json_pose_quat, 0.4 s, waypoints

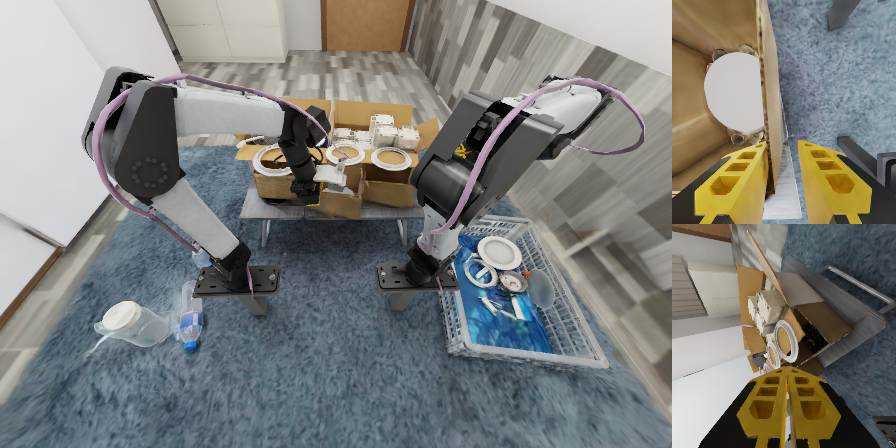R 215 -314 482, 72 39 -58, -51 -27 -82, 0. L 200 30 345, 3 -25 -97, -99 16 -7, 28. Camera -248 -3 799, 61 -3 -79, -3 -100 2
{"right": {"position": [0.215, -0.314, 0.482], "rotation": [0.395, -0.761, 0.458, -0.234], "gripper": 0.000}, "left": {"position": [0.200, 0.030, 0.345], "rotation": [0.071, 0.641, -0.757, 0.106], "gripper": 0.028}}

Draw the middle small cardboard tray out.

{"right": {"gripper": 0.001}, "left": {"position": [0.195, 0.032, 0.349], "rotation": [0.075, 0.640, -0.757, 0.106]}}
